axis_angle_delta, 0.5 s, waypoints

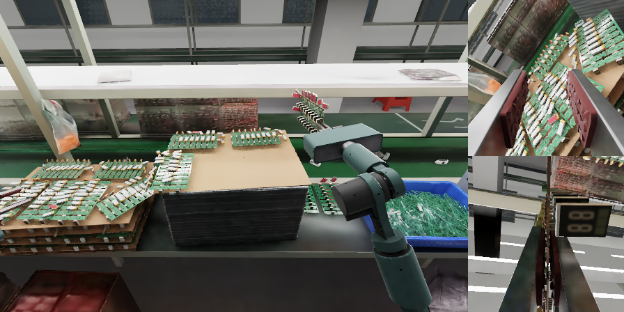R 720 -241 429, 99 7 -12, -9 98 -17, 2. L 540 518 343, 91 -26 -33, -42 -58 -69, 24. Base. Camera 157 1 715, 83 1 -56, 0 -100 -1

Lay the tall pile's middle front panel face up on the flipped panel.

right position: 7.6 -9.0 -13.4; rotation: 0.97 0.14 -0.18 46.0; gripper: 0.0
left position: 0.0 0.0 0.0; rotation: 0.81 -0.57 -0.15 0.1; gripper: 2.3
base: 0.0 0.0 0.0
